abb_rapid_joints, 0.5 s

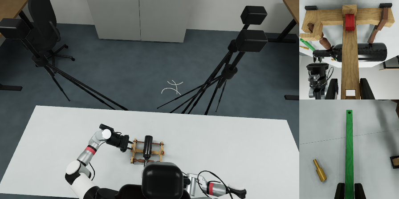R joints -33 -63 71 -119 -30 27 -92, 150 -90 41, 11 70 -71, 99 -16 0, 13. L joints -49 60 -32 -78 111 70 -3, 361 177 168, -2 -58 -82, 100 -4 0, 28. Camera 72 29 1395, 50 2 -87, 7 -100 1
T_ROB_R: MoveAbsJ [-33.1,-63.3,70.5,-119.1,-30.1,27.2,-91.6], vmax, fine, tool0;
T_ROB_R: g_MoveTo 13.2;
T_ROB_L: MoveAbsJ [-48.7,59.9,-31.6,-77.8,111.3,70.3,-3.3], vmax, fine, tool0;
T_ROB_L: g_MoveTo 27.6;

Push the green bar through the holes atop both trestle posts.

T_ROB_R: MoveAbsJ [-32.4,-66.3,69.3,-123.6,-29.8,28.4,-90.5], vmax, fine, tool0;
T_ROB_R: g_MoveTo 0.0;
T_ROB_L: g_MoveTo 0.1;
